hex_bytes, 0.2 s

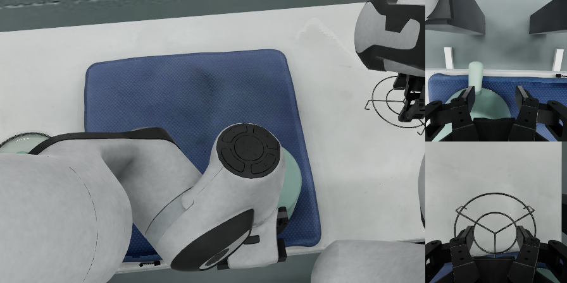R 325 801 527, 0 100 0, -3 0 -100, 56. L 43 852 299, 1 100 5, -99 2 -12, 53. Camera 984, 0 87 49, 100 0 0

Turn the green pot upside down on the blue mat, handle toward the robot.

71B87C7F9800800800CF47B28D2791800800800614
